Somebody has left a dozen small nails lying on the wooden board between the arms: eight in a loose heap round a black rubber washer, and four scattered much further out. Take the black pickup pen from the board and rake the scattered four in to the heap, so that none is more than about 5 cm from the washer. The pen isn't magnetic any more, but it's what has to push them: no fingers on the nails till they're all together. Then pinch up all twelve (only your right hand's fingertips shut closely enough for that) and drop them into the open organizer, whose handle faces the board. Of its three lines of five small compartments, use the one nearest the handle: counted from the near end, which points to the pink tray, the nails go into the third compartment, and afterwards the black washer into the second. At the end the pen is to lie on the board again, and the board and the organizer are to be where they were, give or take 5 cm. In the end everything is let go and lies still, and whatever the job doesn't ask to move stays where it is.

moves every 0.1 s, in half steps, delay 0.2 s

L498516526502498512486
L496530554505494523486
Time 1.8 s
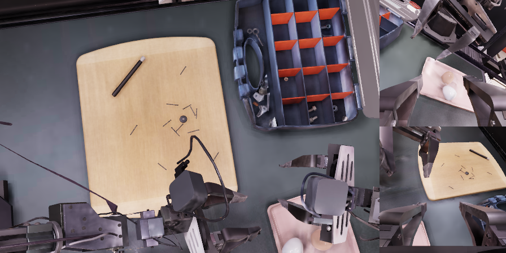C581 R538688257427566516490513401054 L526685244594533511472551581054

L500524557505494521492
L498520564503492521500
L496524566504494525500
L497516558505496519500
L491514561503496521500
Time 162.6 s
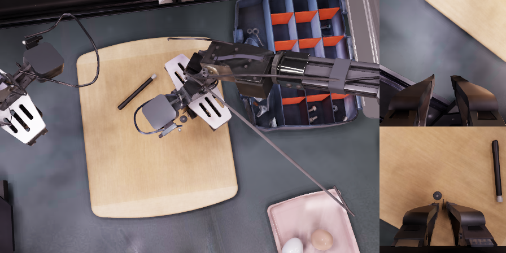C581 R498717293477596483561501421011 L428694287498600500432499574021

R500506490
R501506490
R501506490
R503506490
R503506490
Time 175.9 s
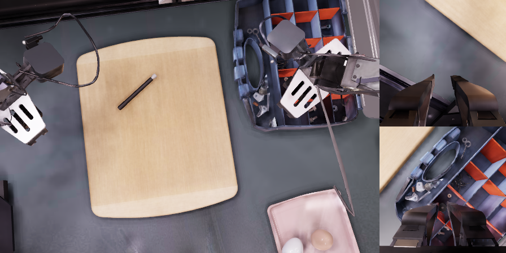C581 R548706306479596521434502425013 L428694287498600500432499574021

R504522503
R504520503
R503520505500502498500
R503518505
R504512503
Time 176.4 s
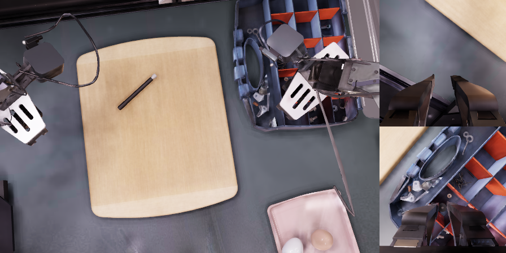C581 R549710306479596521433502425013 L428694287498600500432499574021

R504506503
R502504502
R502504502
R502504502
R502502502
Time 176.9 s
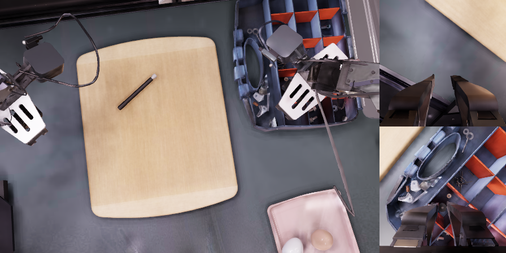C581 R549712306480596521433502426013 L428694287498600500432499574021

hold
hold
R502502500500500500514
R500500502500500500507
hold
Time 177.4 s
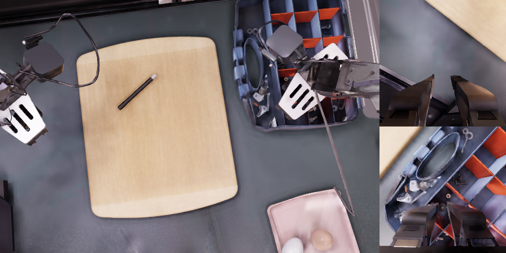C581 R549712306480596521433502426016 L428694287498600500432499574021

hold
hold
hold
hold
R498474500
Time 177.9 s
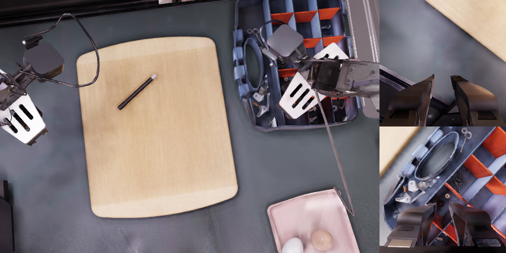C581 R550712306480596521433502426020 L428694287498600500432499574021

R498448500
R500428500
R498418500
R520428491
R537444483
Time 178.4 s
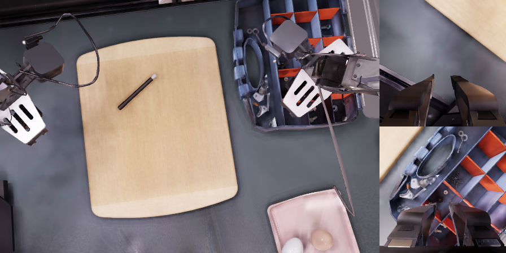C581 R551704306482596520433503426020 L428694287498600500432499574021

R539462482
R541476482
R537484483
R533488485
R526490488
